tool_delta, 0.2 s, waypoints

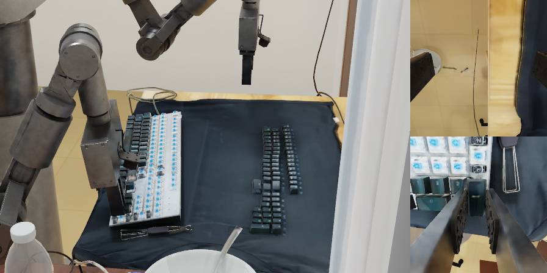R -157 670 1018, 12 99 1, 4 1 -100, 16. L 111 659 1630, -1 100 0, -11 0 -99, 94. Camera 713, 0 46 89, 100 0 0

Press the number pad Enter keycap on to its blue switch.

R500500504499500500496 L499500502500500500499
